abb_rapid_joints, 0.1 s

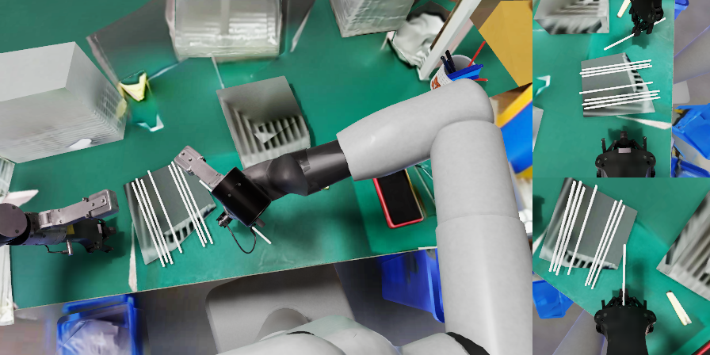R joints 78 25 -106 -108 139 26 -63, 331 -3 51, 18 14 -98, 48 -88 -4, 4. L joints -69 67 93 -91 -20 16 -59, 384 274 44, -1 -34 -94, -100 2 0, 0. Camera 142 -52 860, 28 -5 -96, -34 -94 -5
T_ROB_R: MoveAbsJ [78.2,24.8,-105.6,-107.5,139.2,25.6,-62.6], vmax, fine, tool0;
T_ROB_R: g_MoveTo 4.2;
T_ROB_L: MoveAbsJ [-69.4,66.8,93.1,-91.4,-19.8,15.7,-59.5], vmax, fine, tool0;
T_ROB_L: g_MoveTo 0.0;

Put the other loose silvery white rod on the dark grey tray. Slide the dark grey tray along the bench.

T_ROB_R: MoveAbsJ [75.8,19.9,-102.5,-101.8,142.2,22.9,-64.8], vmax, fine, tool0;
T_ROB_R: g_MoveTo 0.2;
